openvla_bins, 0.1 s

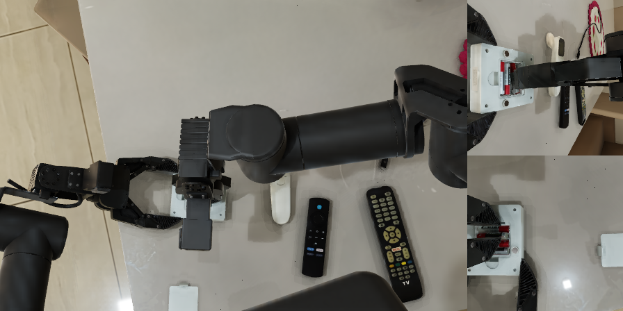R -58 72 1040, 0 30 95, -100 -5 1, 16. L -93 76 1069, 90 14 40, -5 97 -22, 82. Camera 1074, 0 -22 -98

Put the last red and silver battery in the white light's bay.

128 127 127 128 128 128 38 128 128 128 128 128 128 97
